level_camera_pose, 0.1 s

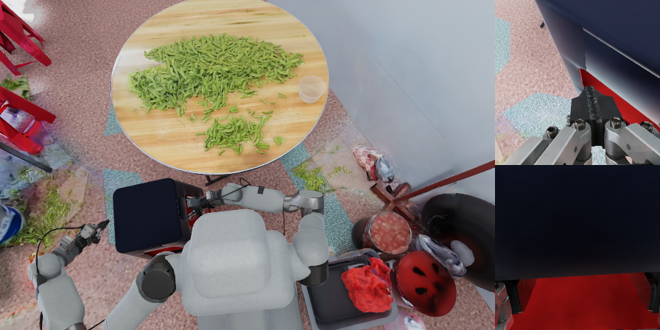R -351 1309 262, -89 43 -16, -18 -1 98, 70. L -637 1206 195, 24 72 65, 83 19 -52, 0. Camera 1935, -1 93 36, 100 1 0
R412827316411543484482499598070 L341801299524572565583519448000

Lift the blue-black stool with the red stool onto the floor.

R413827316413547485480494598070 L348803297528570566587511452000
